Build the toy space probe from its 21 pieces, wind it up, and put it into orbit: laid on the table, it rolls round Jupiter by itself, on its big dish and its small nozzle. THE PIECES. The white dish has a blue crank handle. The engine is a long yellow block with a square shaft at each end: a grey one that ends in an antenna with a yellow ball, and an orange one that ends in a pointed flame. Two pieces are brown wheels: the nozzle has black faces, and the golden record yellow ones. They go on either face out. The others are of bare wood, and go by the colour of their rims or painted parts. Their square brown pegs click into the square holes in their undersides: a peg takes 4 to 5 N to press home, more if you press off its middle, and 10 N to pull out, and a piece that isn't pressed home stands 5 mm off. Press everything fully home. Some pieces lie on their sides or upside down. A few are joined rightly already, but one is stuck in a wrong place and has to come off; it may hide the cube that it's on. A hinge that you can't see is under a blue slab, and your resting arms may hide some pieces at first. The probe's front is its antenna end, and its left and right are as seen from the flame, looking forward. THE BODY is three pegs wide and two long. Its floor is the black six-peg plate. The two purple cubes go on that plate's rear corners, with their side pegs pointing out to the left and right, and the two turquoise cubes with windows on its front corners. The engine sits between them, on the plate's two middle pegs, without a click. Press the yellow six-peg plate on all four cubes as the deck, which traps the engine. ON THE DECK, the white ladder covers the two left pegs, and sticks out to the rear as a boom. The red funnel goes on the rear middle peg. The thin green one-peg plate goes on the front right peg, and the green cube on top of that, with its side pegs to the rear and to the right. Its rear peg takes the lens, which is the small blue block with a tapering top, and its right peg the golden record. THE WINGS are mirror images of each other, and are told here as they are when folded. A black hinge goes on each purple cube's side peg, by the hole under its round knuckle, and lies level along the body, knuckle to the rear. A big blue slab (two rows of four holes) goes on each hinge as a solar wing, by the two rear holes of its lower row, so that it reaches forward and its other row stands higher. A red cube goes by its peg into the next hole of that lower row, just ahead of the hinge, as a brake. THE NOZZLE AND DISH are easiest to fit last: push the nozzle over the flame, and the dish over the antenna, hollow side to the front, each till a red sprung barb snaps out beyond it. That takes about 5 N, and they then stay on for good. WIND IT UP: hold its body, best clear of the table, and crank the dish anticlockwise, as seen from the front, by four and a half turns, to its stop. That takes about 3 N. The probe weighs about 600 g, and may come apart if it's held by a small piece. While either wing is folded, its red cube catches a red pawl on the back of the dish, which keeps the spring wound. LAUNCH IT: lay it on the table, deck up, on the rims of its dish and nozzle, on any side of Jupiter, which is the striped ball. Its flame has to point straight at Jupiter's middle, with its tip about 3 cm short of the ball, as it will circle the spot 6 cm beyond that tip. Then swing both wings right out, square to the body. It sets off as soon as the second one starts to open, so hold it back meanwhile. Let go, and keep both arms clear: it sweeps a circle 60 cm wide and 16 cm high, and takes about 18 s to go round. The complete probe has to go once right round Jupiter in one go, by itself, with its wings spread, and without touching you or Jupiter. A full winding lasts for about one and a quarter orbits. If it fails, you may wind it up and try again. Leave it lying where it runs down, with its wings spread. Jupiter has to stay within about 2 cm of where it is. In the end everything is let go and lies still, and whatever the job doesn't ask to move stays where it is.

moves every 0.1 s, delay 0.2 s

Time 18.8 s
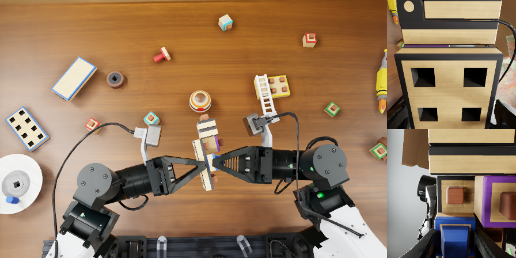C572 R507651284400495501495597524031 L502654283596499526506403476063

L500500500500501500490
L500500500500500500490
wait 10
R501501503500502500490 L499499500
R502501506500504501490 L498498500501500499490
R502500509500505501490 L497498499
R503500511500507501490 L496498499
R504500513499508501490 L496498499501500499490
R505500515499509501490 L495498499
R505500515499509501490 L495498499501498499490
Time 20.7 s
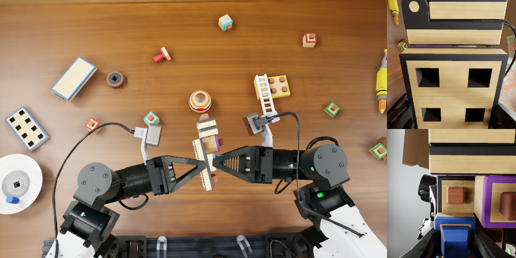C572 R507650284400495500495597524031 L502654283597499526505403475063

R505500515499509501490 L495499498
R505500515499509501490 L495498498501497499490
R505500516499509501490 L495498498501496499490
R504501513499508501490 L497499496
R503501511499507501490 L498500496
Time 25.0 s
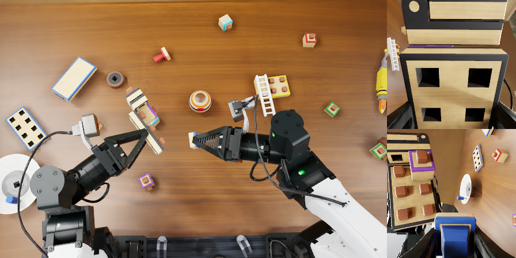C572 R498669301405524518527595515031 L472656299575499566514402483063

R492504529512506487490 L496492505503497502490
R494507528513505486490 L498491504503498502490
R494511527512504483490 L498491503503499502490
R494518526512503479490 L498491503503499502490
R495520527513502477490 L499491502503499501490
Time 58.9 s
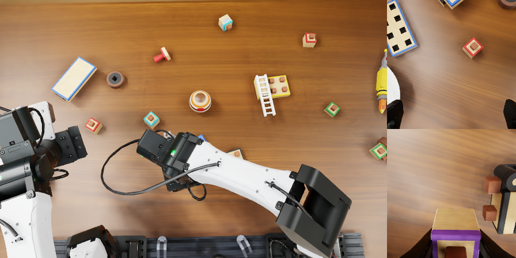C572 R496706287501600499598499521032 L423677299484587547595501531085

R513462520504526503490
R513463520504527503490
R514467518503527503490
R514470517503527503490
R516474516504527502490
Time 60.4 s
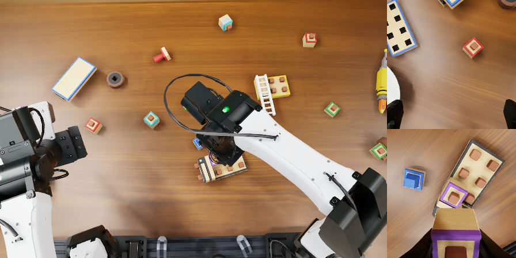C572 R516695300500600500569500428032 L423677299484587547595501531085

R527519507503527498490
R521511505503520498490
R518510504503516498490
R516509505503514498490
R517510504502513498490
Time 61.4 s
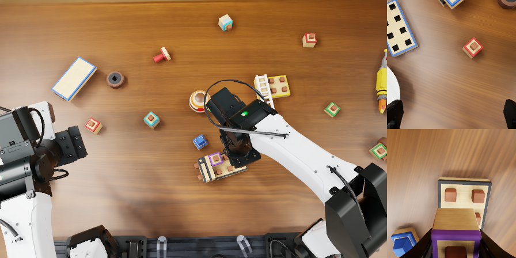C572 R526708302501600501534500406032 L423677299484587547595501531085

R508506504501501500490
R508507503
R507505502
R505502501
R504500501
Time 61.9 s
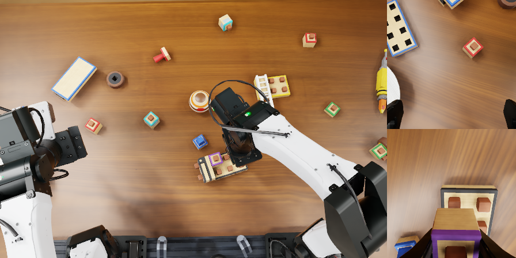C572 R527710303500600502532501405032 L423677299484587547595501531085

R504500501
R504500501
R504500501
R503500500
R502500500
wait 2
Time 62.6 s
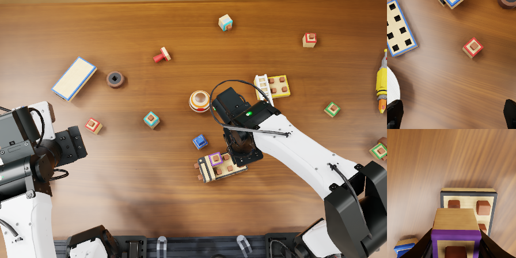C572 R528710303500600502532501405032 L423677299484587547595501531085

R501502500499500500490
R501504501
R501507501
R500509500498500501490
R500510500
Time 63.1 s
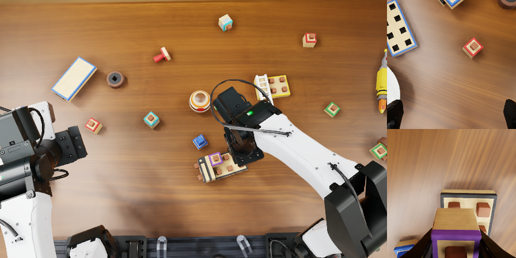C572 R529710304500600502532502405031 L423677299484587547595501531085

R500510499497500502490
R499510499497500501490
R499509498497500501490
R498508498
R499507498
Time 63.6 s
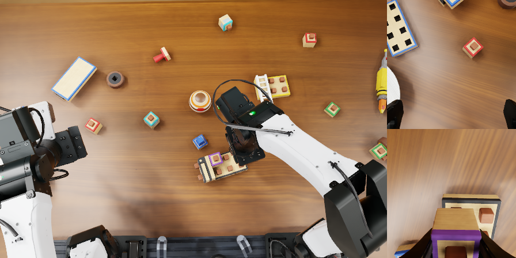C572 R529712304499600502532502405031 L423677299484587547595501531085

R498506498
R498506498
R498506498
R499505498
R499503499
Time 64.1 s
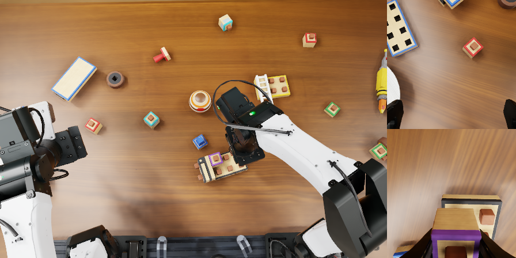C572 R529713304498600501532501405031 L423677299484587547595501531085

hold
hold
hold
hold
R497499500
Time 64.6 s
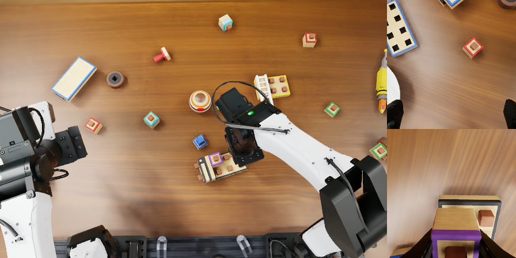C572 R529714304498600499532500405031 L423677299484587547595501531085

R494499499500498500490
R492498498
R495497500
R497496502501500501490
R497496503
R497496502
R496496502
R497496502
R497496502
R496496502
R497496502
R497496502
R498497503
R498497503
R498497503
R498497502
R499498501
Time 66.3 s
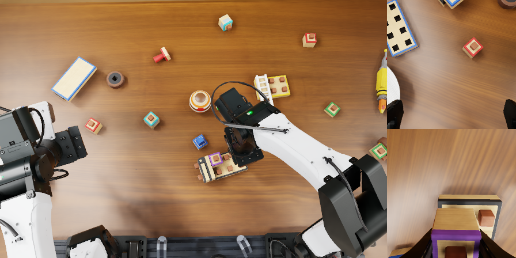C572 R528714304498600499532500405031 L423677299484587547595501531085

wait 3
R500501499
R500503499499500499490
R501506498
R501507497498500498490
R501508498
R500509499
R499508500
R499507502500500499490
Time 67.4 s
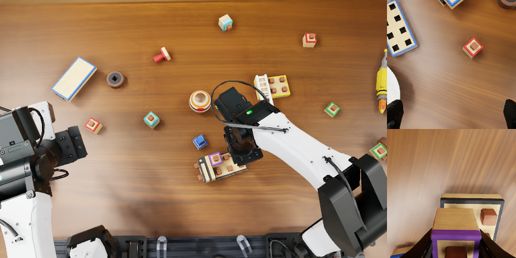C572 R528714304499600499532499405031 L423677299484587547595501531085

R499505501
R501505499499500499490
R502505498
R501505498
R501505498
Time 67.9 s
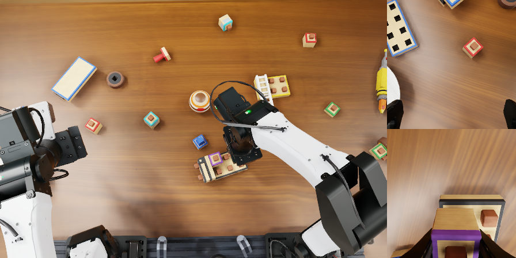C572 R528715304499600498532499405031 L423677299484587547595501531085

R501505498
R501505498
R501505498
R501504498
R501503499
R501502499
R501502499
R501501499
R501501499
R501501499
R501501499
hold
R501501499
R501501499
hold
R503505497
R504509495
R506512492498499498490
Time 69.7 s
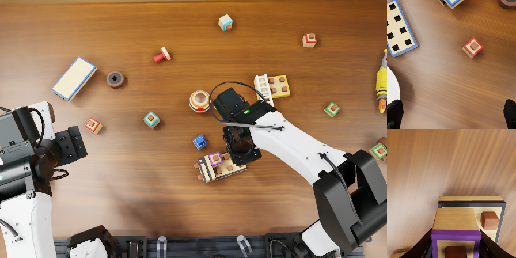C572 R528716304499600498532499405031 L423677299484587547595501531085

R507513490496499497490
R508515489495499497490
R509516487495500497490
R509515488495500497490
R509515488495500497490
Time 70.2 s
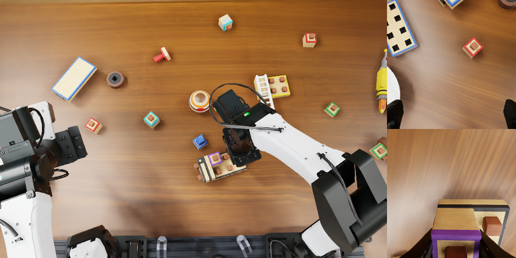C572 R528718304499600499533500406032 L423677299484587547595501531085

R509515488494500496490
R509515487494500496490
R507511491496500497490
R505507494497500498490
R503504497499500499490
R501500500500500500490
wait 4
R501500499500500500523
R501500499500500500523
R501500499500500500514
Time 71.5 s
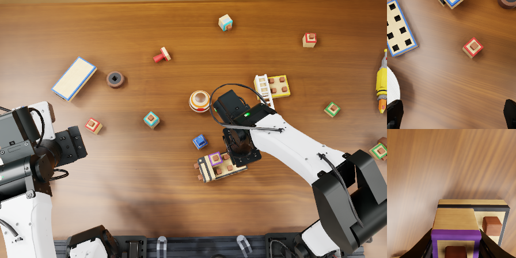C572 R528718304498600499533500406039 L423677299484587547595501531085

R502500497
R502501497
R502501498
R501486499500499501500
R500473499501499501500
R498462509503497503500
R490453527509494508500
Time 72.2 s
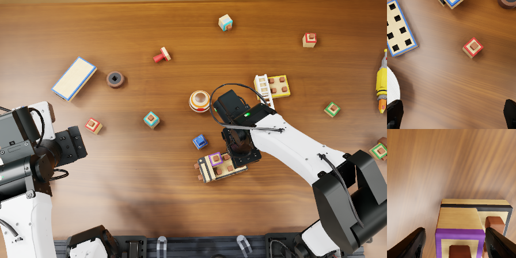C572 R530717302501600496533496406053 L423677299484587547595501531085

R482462543513488511500
R481476549513484512500
R485485539510486509500
R485490539510483508500
R483491543511480508500
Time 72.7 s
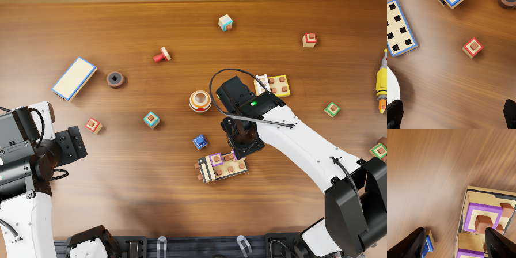C572 R526708312493600505543507410053 L423677299484587547595501531085

R483489551514478509500
R484488551515476509500
R486488550515476507500
R486488550516475506500
R487488551517475506500
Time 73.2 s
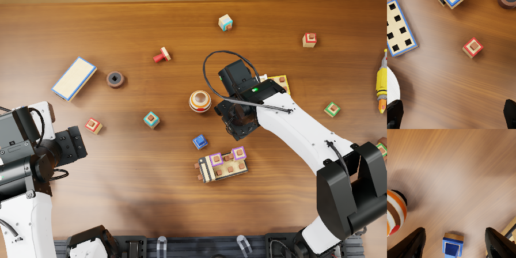C572 R521709327483597515562523425053 L423677299484587547595501531085

R490487551518476505500
R492487552519476504500
R493487552520477503500
R495487551521477502500
R497487550521477501500
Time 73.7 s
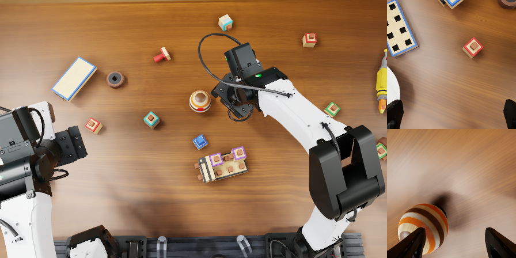C572 R518709344472592528578539450053 L423677299484587547595501531085

R499488549521478499500
R499488550522478498500
R501489548522478498500
R502489548522479497500
R504489546523480496500
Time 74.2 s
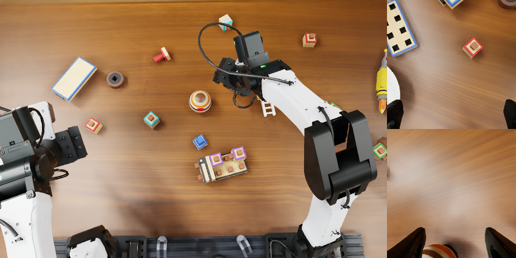C572 R518710360464584541587546481053 L423677299484587547595501531085

R505489546523480495500
R506490544523480494500
R508490544524481493500
R509490542524482493500
R510491540524482492500
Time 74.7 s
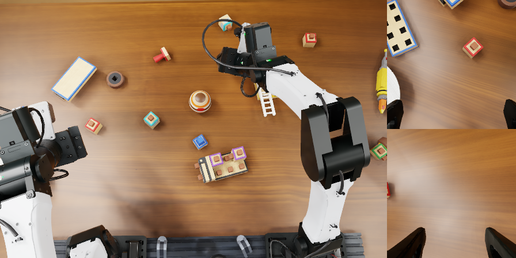C572 R521711375459574553590541512053 L423677299484587547595501531085

R511491539524483491500
R512491538524483490500
R512491537524484489500
R513491537524484489500
R513491535523486489500
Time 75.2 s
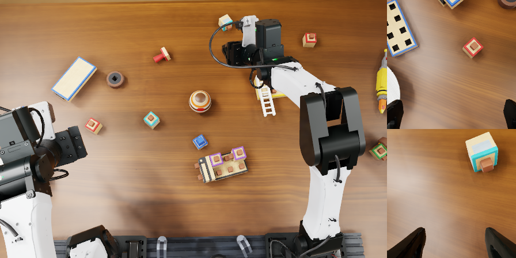C572 R526713388456563564589525537053 L423677299484587547595501531085

R511492532521487489500
R509491527518489491500
R503490524514491494500
R499490522510494497500
R497489521508496499500
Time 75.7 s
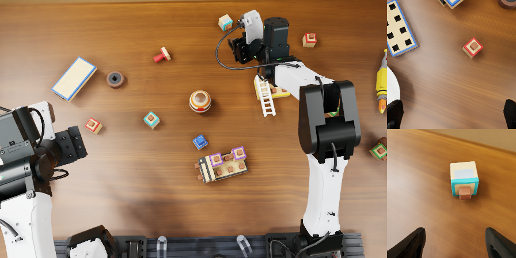C572 R530716396454556569585505552053 L423677299484587547595501531085

R497489520507497500500
R496490519507497500500
R496491518506497500500
R496491517506497501500
R496489514506498501500
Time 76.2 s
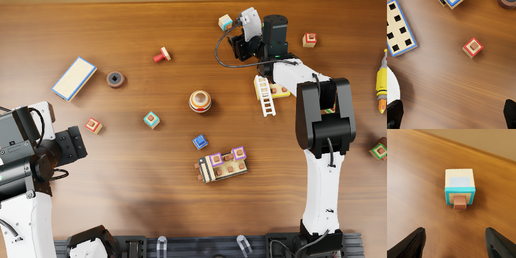C572 R529717400454554570584502554053 L423677299484587547595501531085

R497488512505498501500
R497487511505498501500
R498487512505498501500
R498487511505498501500
R499487511505498501500
R498490508504498501500
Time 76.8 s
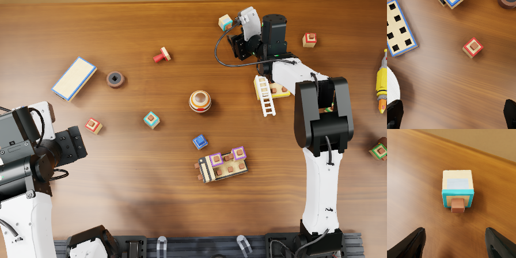C572 R529717402454553571584501554053 L423677299484587547595501531085

R498493505503498501500
R499497502
hold
hold
hold
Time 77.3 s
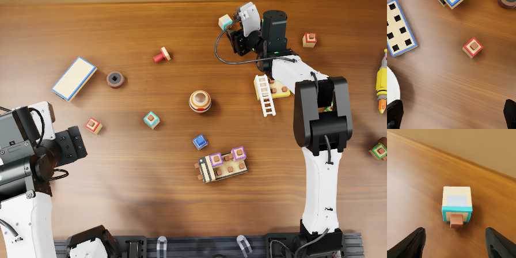C572 R527715403452550571583500556053 L423677299484587547595501531085

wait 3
R497504508499502501500
R494508514499502501500
R494509511498502501500
R494513508496503501500
R494511509497503501500
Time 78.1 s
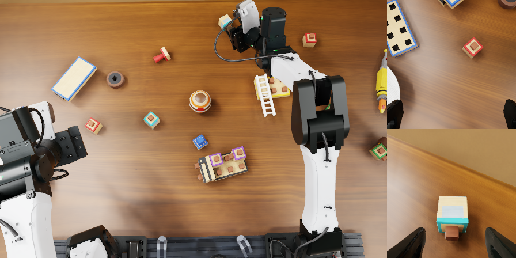C572 R527715407451549573583500556053 L423677299484587547595501531085

R494509509497503501500
R493509507497503500500
R493508505497502500500
R492508505498502500500
R492508504498502500500
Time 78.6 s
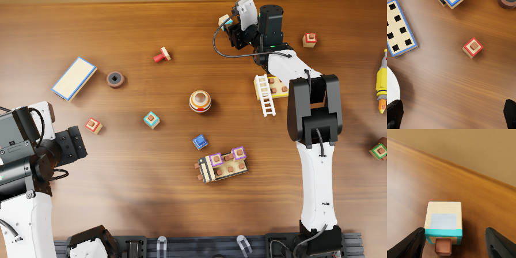C572 R526718411451549572583501555053 L423677299484587547595501531085

R492509503497502500500
R491510503497502500500
R492508502497502500500
R493506500498502499500
R495505498498501498500
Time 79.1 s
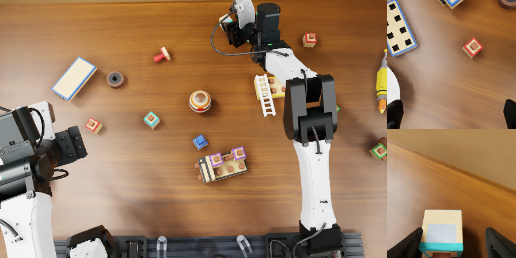C572 R524719414451549572583501555053 L423677299484587547595501531085

R496504498499501498500
R495504498
R495504498
R496503498
R497503498
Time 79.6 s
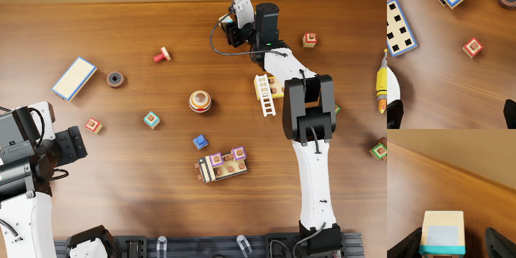C572 R524720414452549573584501555053 L423677299484587547595501531085

R500502499
R502502500
R501502500
hold
R501501500499500500468
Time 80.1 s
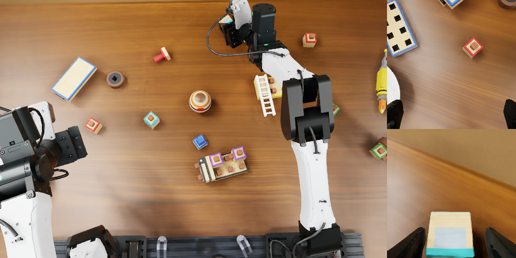C572 R523720414453550573584500555053 L423677299484587547595501531085

R501501500499500500468
R501499500500500500485
R500499501501500500490
R501499501500500500490
R501499501500500500490
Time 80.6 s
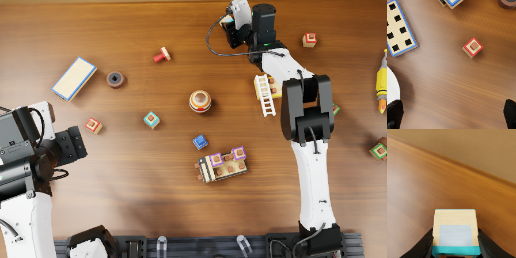C572 R523721413453551572584501554031 L423677299484587547595501531085

hold
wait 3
R500482501501501500490
R500465501502501501490
R514451499497504500490
R527437497492507499490
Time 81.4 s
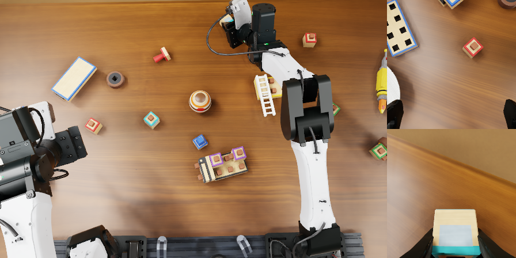C572 R523721413453552571584501554031 L423677299484587547595501531085

R530424490490509499490
R526427500499509500490
R527420497499509500490
R525426482493509498490
R525427470488509498490
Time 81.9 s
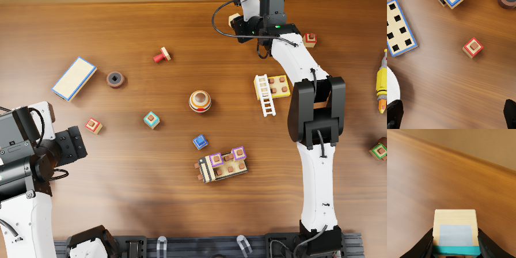C572 R531711407461569561588508547031 L423677299484587547595501531085

R519433484497508499490
R517437487501507499490
R519448477496507498490
R519455470493507498490
R520455471494508498490
